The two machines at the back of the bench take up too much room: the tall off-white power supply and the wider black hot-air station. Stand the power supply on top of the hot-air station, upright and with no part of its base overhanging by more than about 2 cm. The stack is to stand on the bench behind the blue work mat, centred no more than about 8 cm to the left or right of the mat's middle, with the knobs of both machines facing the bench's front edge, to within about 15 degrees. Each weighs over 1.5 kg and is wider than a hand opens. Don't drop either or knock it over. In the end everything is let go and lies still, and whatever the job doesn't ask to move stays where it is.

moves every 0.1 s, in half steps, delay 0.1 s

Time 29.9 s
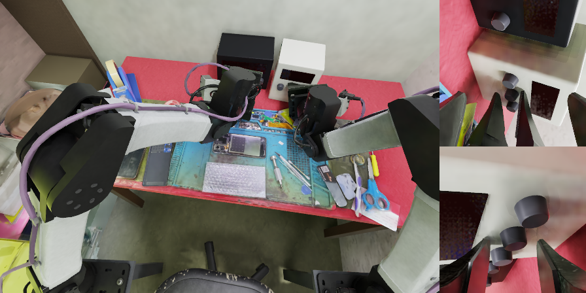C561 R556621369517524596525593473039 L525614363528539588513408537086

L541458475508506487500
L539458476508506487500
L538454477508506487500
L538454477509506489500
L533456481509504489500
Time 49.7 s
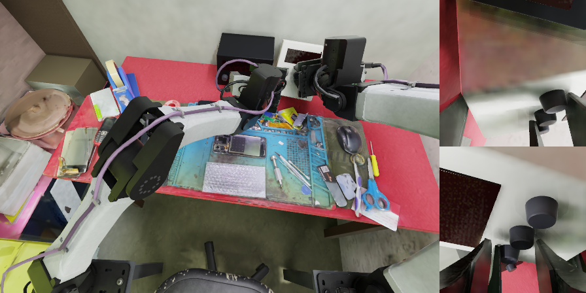C561 R556607370512549586518584449038 L546617371538534586507406534081

R503498450490500497500 L498496501
R509512444498504507517
R514546435499508516515 L501500502
R518600427494512522525
R521618430493512525516 L501502502
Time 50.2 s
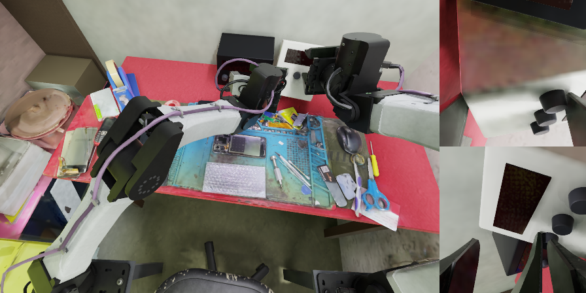C561 R559596366514535593509593464059 L546617371538534586507406534081

R524602438497514527525
R523580446502512526515
R515566457500510520509
R508564474491504511500
R505572489482500503500
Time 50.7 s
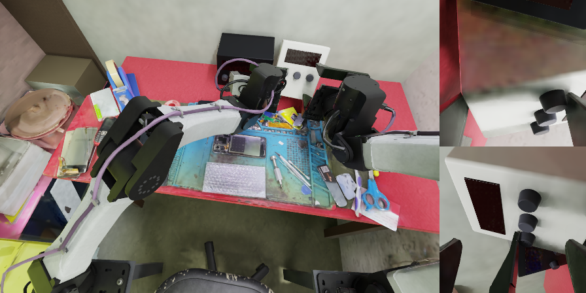C561 R564601358519524595489597477087 L546617371538534586507406534081

R499586496473496497500
R500604497466494495500
R498614497461494494500
R496614501461492494500
R492608506461492494500
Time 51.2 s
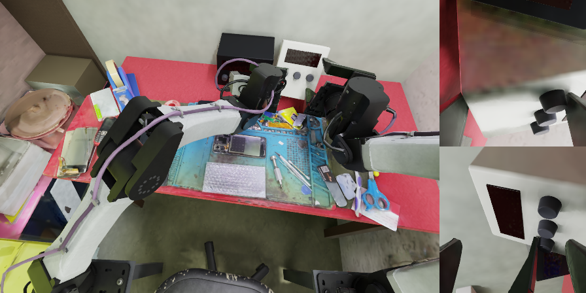C561 R566599360520519596485598484087 L546617371538534586507406534081

R491606504462492493500
R489608498461490494500
R489610491461490494500
R487608489461490494500
R487608489461490494500
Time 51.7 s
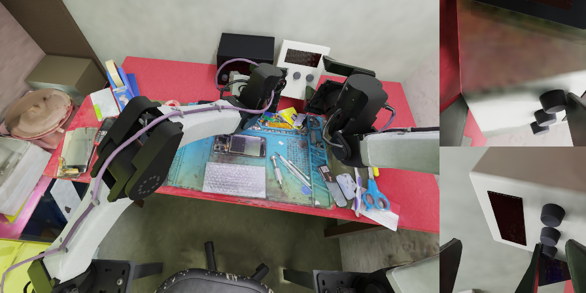C561 R566599362521518596485598485087 L546617371538534586507406534081

R487608489461490494500
R488600487462490493500
R491582487466492495500
R492564486472494496500
R496552488476496495500
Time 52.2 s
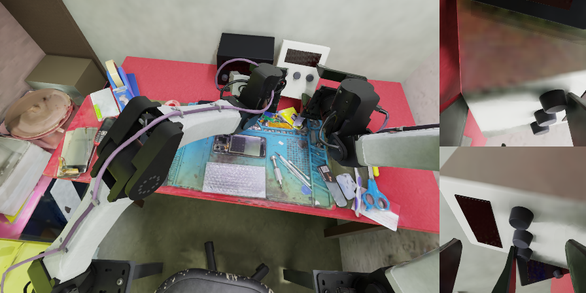C561 R565606362519525595486596477087 L546617371538534586507406534081

R499544488479498495500
R501534492485500496500
R502526493488500497500
R502514496493500498500
R502506499
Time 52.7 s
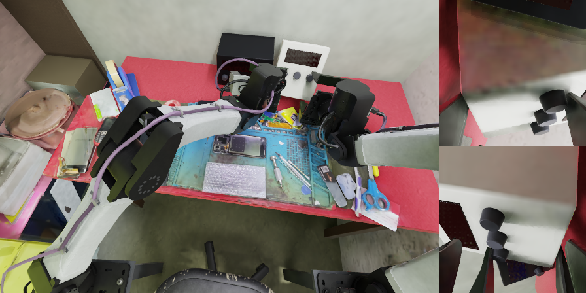C561 R565612360518533593488594469087 L546617371538534586507406534081

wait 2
R501496502
hold
R501500502
R501504502
R501508504500502500500
R501506504
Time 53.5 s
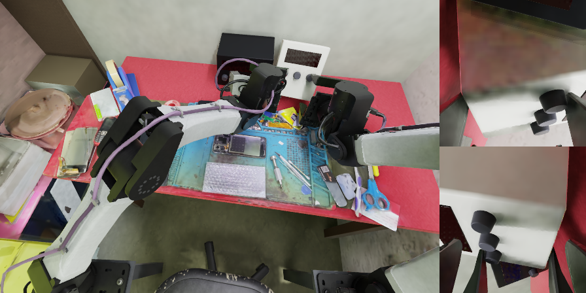C561 R565614360518535592489594466087 L546617371538534586507406534081

R501502512
R502500516
R503498520
R505496521
R502494516
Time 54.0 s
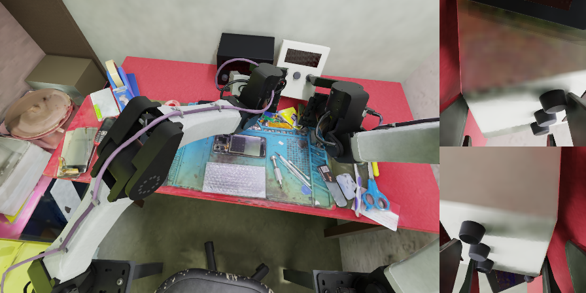C561 R565616362519536591489593465087 L546617371538534586508406534081

R501494514
R499496513
R502496516
R502496516
R501494512
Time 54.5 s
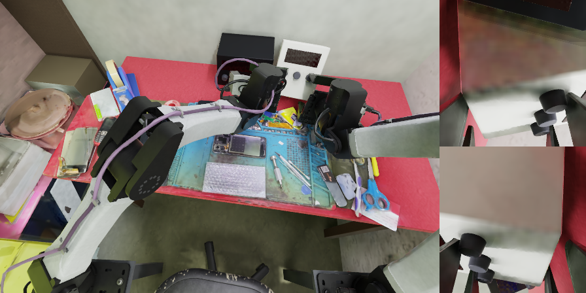C561 R566617365519536591488593465087 L546617371538534586508406534081

R499492508
R498490504
R498490504
R498492504
R498492504
R498492504
R500492503
R500494503
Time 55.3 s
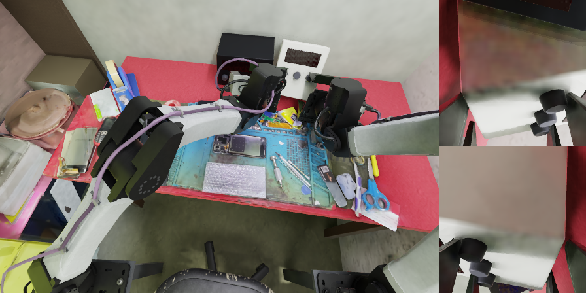C561 R566617366519536591488593466087 L546617371538534586508406534081

R498494501
hold
hold
hold
hold
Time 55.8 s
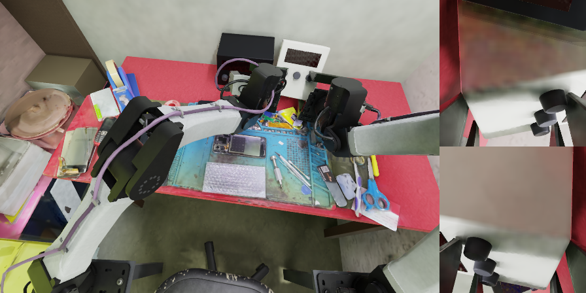C561 R566616366519534592488594467087 L546617371538534586508406534081

R500500500498500501460
R500500500498500501460
R500496500501500502460
R500496500501500502460
R500496500501500502460
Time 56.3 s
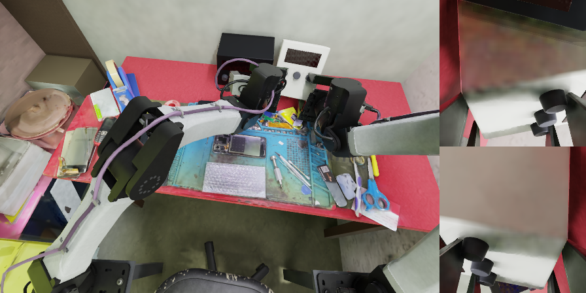C561 R566617366518535592489594467080 L546617371538534586508406534081

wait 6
R500492500 L500494500
R500488500503500500490 L500490500502502499490
R501482502 L502484499
R501478502504500499490 L500480497503502498490
R500472500506500498490 L500476497
R501468502508500497490 L502472499505502496490
R500464500509500499490 L500466497508502497490
R500458500510500497490 L500462497508502497490
R501458502510500497490 L503462498509502496490
R503458500513500498490 L502462499509502496490
R503458500513500498490 L502462499511502495490
R503458500515500497490 L502460499514500495490
R503456500515500497490 L502460499514502495490
R504456502518502497490 L503460500514500495490
R504456502518500497490 L501458504514500495490
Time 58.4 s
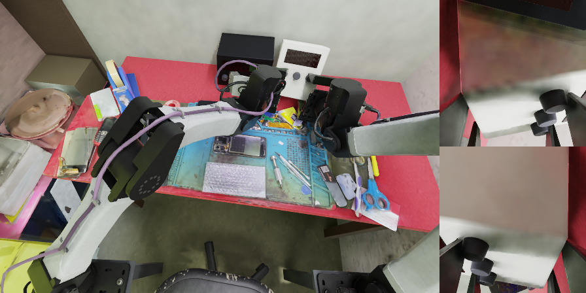C561 R566617366518535592489594466080 L546618371538533587507406532081

R504456502518500497490 L502458503514500495490
R504454505519500496490 L501458504514500495490
R503454508519500496490 L504456505514500495490
R504454509520500497490 L504456505514498495490
R503454510520500497490 L504456505514498495490
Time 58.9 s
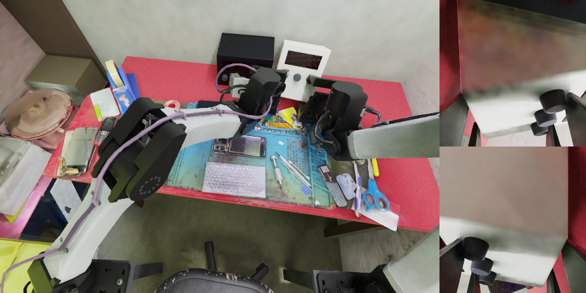C561 R566617365518534592490594468080 L547618370539530587507405530081

R503454510520500497490 L503456508514498495490
R502452513522500496490 L501456509514498495490
R502452513522500496490 L503456508515498494490
R501452514522502496490 L503456508515498494490
R501454514521502495490 L501458509515498494490
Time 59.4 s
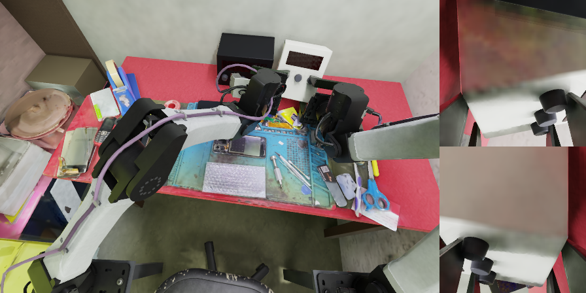C561 R567617364518532593490595469080 L547618370540529587508404529081

R501458514519502496490 L501462509512498493490
R499462513518502497490 L502470506510498493490
R500468510513502498490 L501474504505498494490
R500472510512502499490 L501478504504498495490
R500474510512502499490 L501482504504498495490
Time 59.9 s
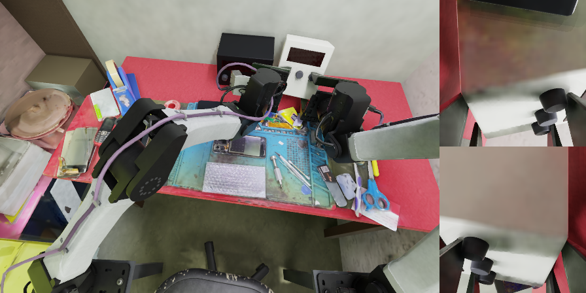C561 R567614365518528594491596473080 L547615370540525588507403524081

R501474509512502499490 L501482504502498493490
R501474509512502499490 L501482504502498493490
R504474509512502499490 L501482504502498493490
R504474509512502499490 L501482504502498493490
R504474509512502499490 L502482503502500493490
R501474509513502501490 L502482503502500493490
R501476509511502502490 L501484504502500493490
R501476509511502502490 L502484503502500493490
R503476508511502502490 L502484503502500493490
R503476508511502502490 L502484503
R503476508511502502490 L502484503
R500476507511502502490 L501484502
R500478507511502502490 L501486502
R500478507511502502490 L501486502
R502478506511500502490 L501486502
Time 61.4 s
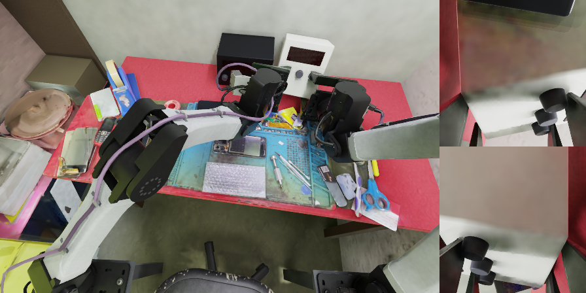C561 R567614365519528594492596473080 L547615371539524589507403524081

R500478507511500502490 L503488500
R499478506511500502490 L503486500
R500478507510500503490 L503488500
R499478506510500503490 L503488500
R499478506510500503490 L503488500
R499478506510500503490 L503488500
R499480506510500503490 L503488500
R499478506510500503490 L503488500
R499478506510500503490 L503488500
R501480504510500503490 L503488500
R501468504514500502490 L503476500505500496490
R501456504516500501490 L503466500506500495490
R501444504518500501490 L503454500511500495490
R501434504522500499490 L503444500512502493490
R501422504524500499490 L504432502517502493490
R501412504529500499490 L504422502519500491490
R501404504532500496490 L504412502523502491490
R501396504536500496490 L506406501527502490490
R502390503541500495490 L504400499532502489490
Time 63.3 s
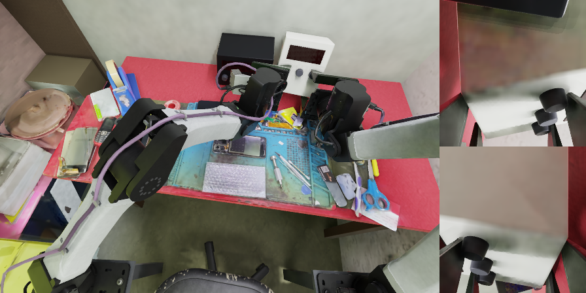C561 R567613366519526595493597475080 L547613371539522589506403522081

R501388502542500494490 L504398499533500488490
R502388499542500494490 L505398496533500488490
R502392496542500494490 L505402494533502488490
R501398494542498494490 L507408492533502488490
R502402493542498494490 L506410491533502488490
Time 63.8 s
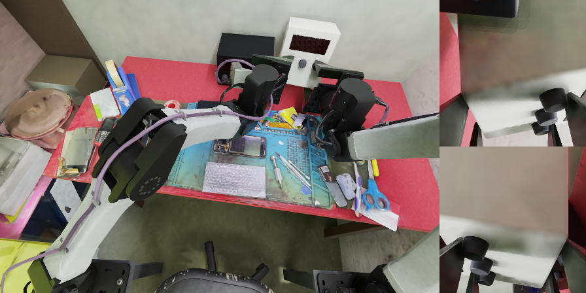C561 R567605367520514597497599487080 L547606373539511591502401511081

R501406492542498494490 L507416490533502488490
R501410492541498495490 L507422490532502489490
R500418490539498496490 L506430488532502489490
R499426491536498496490 L505436489530502490490
R492434493535498497490 L499444491527502490490
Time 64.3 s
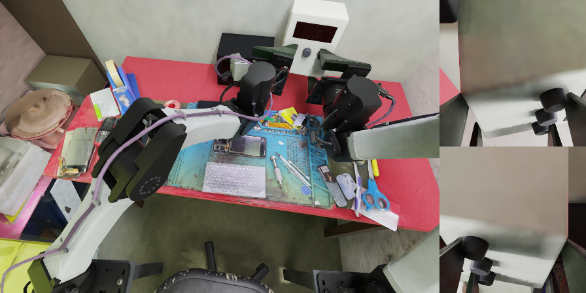C561 R567596368520499598501600500080 L547597373539496592498400497081

R485440496532496496490 L494452495526502491490
R474448502529496496490 L482462499521502492490
R464454504526494496490 L471468501517502490490
R451464508522492496490 L461478504516500491490
R444468509520490497490 L452482503512500493490
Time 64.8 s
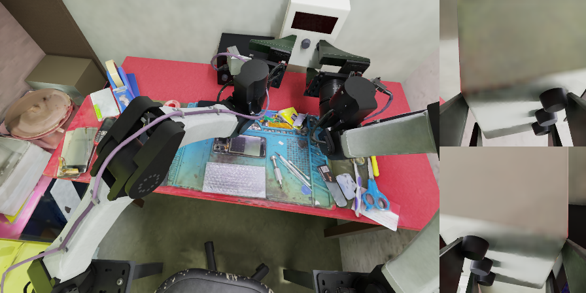C561 R563591370519489597503599511080 L544591375537486592497401487081

R438468510517490500490 L446482505511500495490
R434464511518490501490 L441476504512500496490
R432458512520490503490 L438468506512500496490
R432458512520488503490 L436466504512498499490
R433460514518488504490 L436468504510498500490
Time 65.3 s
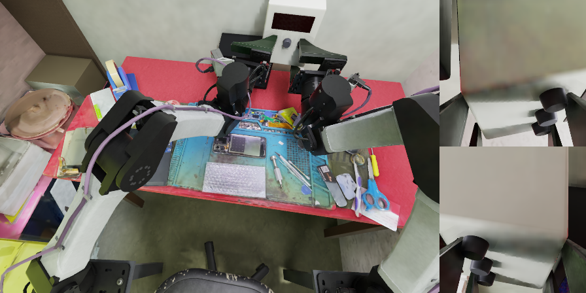C561 R552592374516487598505599512080 L533593379533484593494401485081

R431466514515486504490 L438472506509498499490
R431470514514486505490 L439476505507500500490
R431474514512486503490 L439480505507500500490
R431476514512486503490 L441484504504500499490
R433478514512486503490 L444484504504500499490
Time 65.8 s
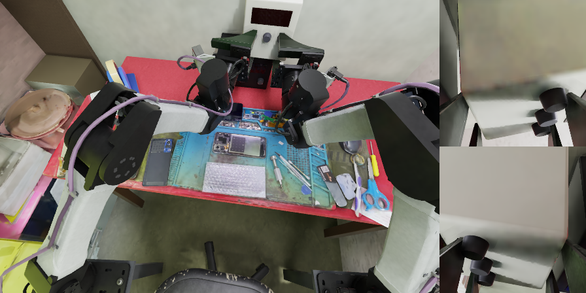C561 R540591379513484598504599515080 L520592383529482594495402483081

R441480511511486505490 L450486502504500499490
R446482507510486503490 L456488500
R456484505510488503490 L466490498504502499490
R462488503510488503490 L472492496
R470492500510488503490 L478496494
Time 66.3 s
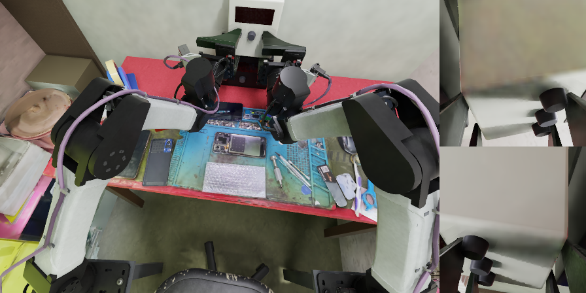C561 R531592382510484598503599516080 L511593385526482595496402482081

R476494498510488503490 L486500491
R482498496507488502490 L492504489
R485502493507490502490 L495506489503504498490
R488504494507490502490 L497510490
R488510494507490502490 L499514488502504496490
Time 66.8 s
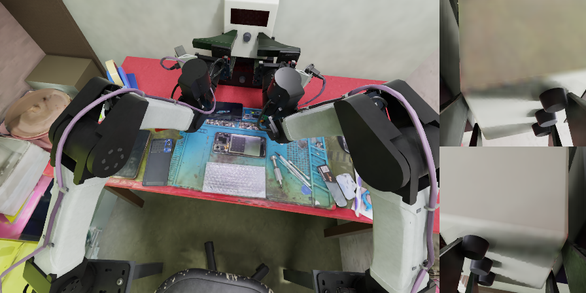C561 R528593383509484598503599516080 L508594386526482595497402482080

R490512493507490502490 L499518488502504496490
R490518493504490502490 L499524488500506497490
R491520494502490503490 L499526488499506496490
R491522494502490503490 L502528489499506496490
R492524493501490502490 L502530489499506496490
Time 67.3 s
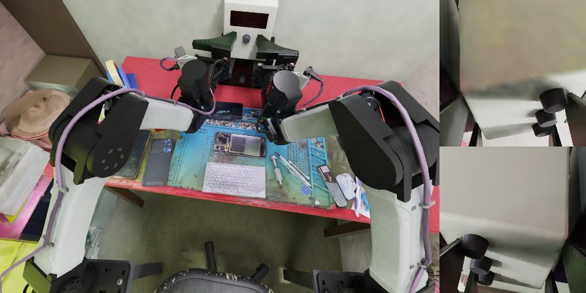C561 R528595383509483598503599517080 L508596386526483595499401483080

R494524495500490503490 L502532489498506494490
R494526495498490501490 L502534489497506492490
R494530495497490502490 L502538489497506492490
R494532495497490502490 L503540490495506494490
R494532495497490502490 L503540490495506494490
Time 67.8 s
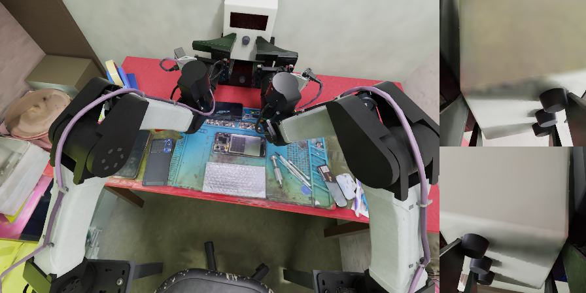C561 R528596383509483598502599517080 L508596386526484595500401483080

R495532494497490502490 L503540490495506494490
R495532494496490501490 L503540490494506492490
R495534494496492501490 L503542490494506492490
R495534494496490501490 L503542490494506492490
R496534495496490501490 L503542490494506492490
R495534494496490501490 L503542490494506492490
R495534494496490501490 L505542489494506492490
R495534494496490501490 L503542490495506494490
R496532495494492502490 L503540490495506494490
R496530495494492505490 L504536492495504494490
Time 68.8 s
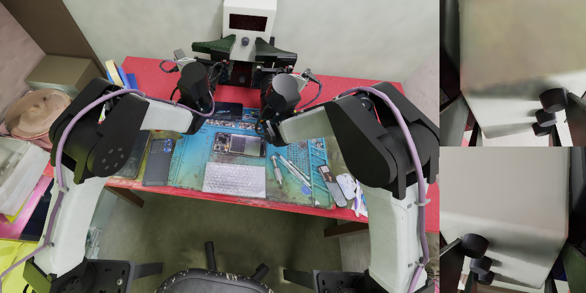C561 R527597383508482598503598517080 L507597386526484595498401483080

R499530496494492505490 L505532494495504496490
R500528497493494508490 L506530495496504498490
R500526497493494508490 L506528495493504498490
R500526497490496507490 L506526495493504498490
R500526497490498507490 L505526496493504498490
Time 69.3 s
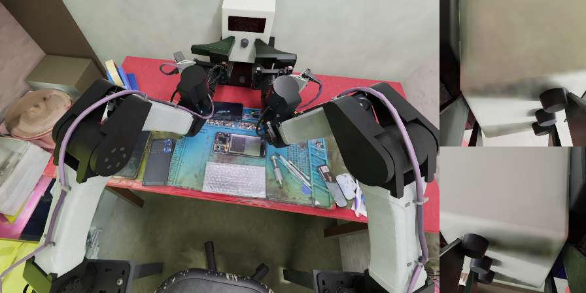C561 R527597382506481598504598519080 L507598385526482595497402482080

R502524499490498507490 L506526498493504498490
R500524500490498507490 L506526498493502500490
R498524501491500504490 L504526499493502500490
R498524501490500503490 L506524501491502501490
R498522501491500501490 L504524502492502503490
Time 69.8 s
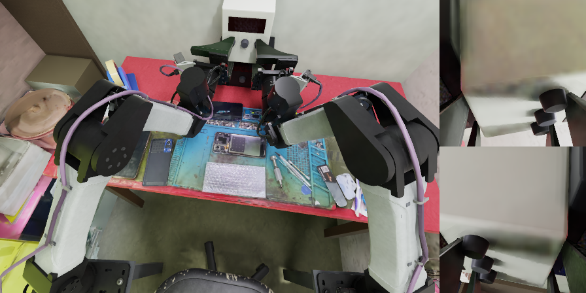C561 R527597382505481598501598519080 L507598385526481595495402482080

R498522501491500501490 L506524501492502503490
R498522501492502499490 L504524502492502503490
R498522501492502499490 L504524502492500503490
R498522501492502499490 L504522502492500503490
R498522501492502499490 L504522502492500503490
R498520501492502499490 L500522503492500503490
R498520501492502496490 L500522503492500503490
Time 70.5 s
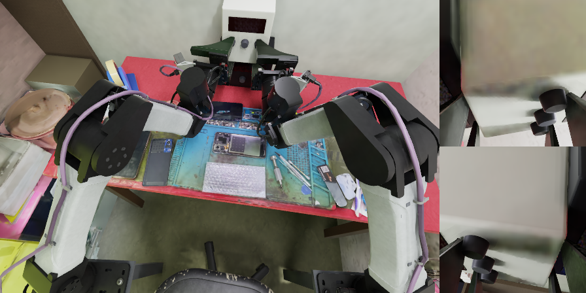C561 R527597382505481598499598519080 L507598385526481595495402482080

R500520503492502496490 L501522502492500503490
R500520503492502496490 L501522502492500503490
R500520503492502496490 L501520502494500502490
R500520503494502495490 L501520502494500502490
R500518503494502495490 L501520502494500505490
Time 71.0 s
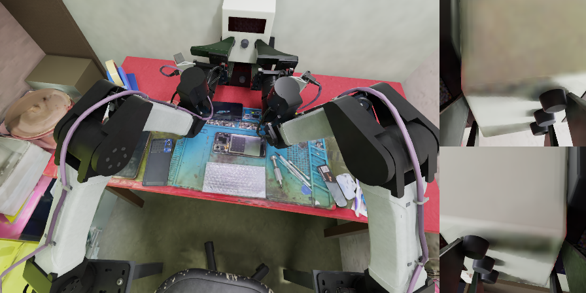C561 R527597382505481598498598519080 L507598385526481595494402482080

R500518503494502495490 L500520503494500505490
R500518503494502495490 L500520503494500505490
R500518503492502493490 L501520502495500506490
R500520503492502493490 L501520502495500506490
R500518503492502493490 L501518502496500505490
R500520503492502493490 L501518502496500505490
R501518502492502493490 L503518500496500505490
R501516502495502494490 L503518500496500505490
R501516502495502494490 L501518502496500505490
R501516502495502494490 L500516503496500505490
R501516502495502494490 L501516502496500505490
R501514502495502494490 L503514500496500505490
R501516502495502494490 L503514500
R501514502495500494490 L501514502
R501516502495500494490 L501514502
R501516502495502494490 L501514502
R500506503498500494490 L501504502501500504490
R500496503501500492490 L501494502504500505490
R500496503501502492514 L501494502504500505514
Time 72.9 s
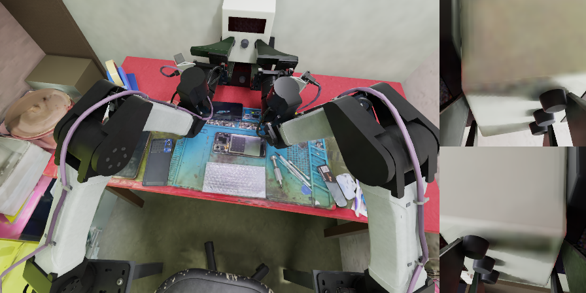C561 R527597382505482598497598519080 L507598385526481595493402483080

R500496503500502493508 L504494502504500505508
R500496503500500493507 L504494502504500505507
R498490501505500489500 L501488502508496511500
R500490500505502486500 L497488502509494516500
R500488500505502484500 L497488502510492517500
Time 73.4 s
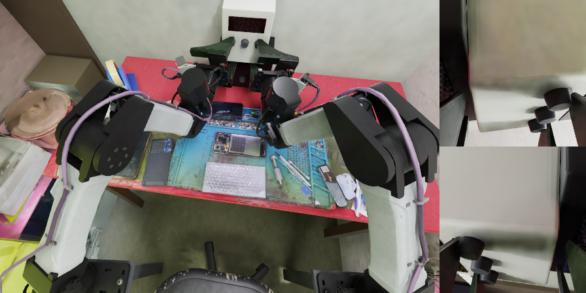C561 R527598382506484598493598517087 L508599384528483594486402486087

R500488500505502484500 L495488504510492517500
R498490501504502485500 L495488504510492517500
R497492492499502486500 L495488496506492518500
R495492484495500489500 L495490486500492517500
R492494476489500491500 L492490479495492516500
